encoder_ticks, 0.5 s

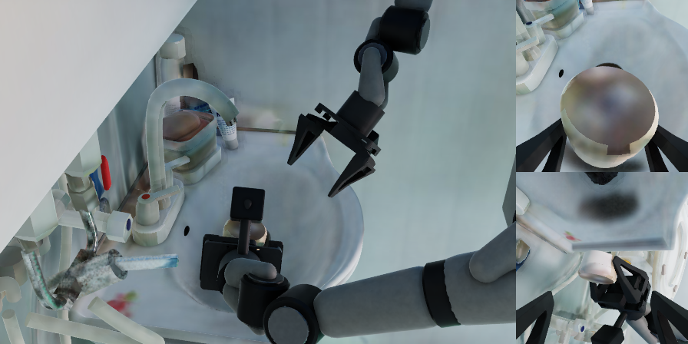R joints -119 16 -115 -113 -71 0 -21, 359 108 301, 54 43 -72, -80 53 -27, 79. L joints -29 66 -43 -88 43 -25 -64, 450 207 226, 15 -91 -39, -99 -12 -10, 61. Camera 312 909 830, 14 -82 -55, -99 -16 0
700,2233,740,761,1242,2048,1806,79,1714,2802,1564,1044,2532,1765,1320,61

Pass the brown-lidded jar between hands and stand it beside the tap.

801,2279,721,777,1372,2092,1606,80,1691,2585,1588,1162,2509,1994,1591,46
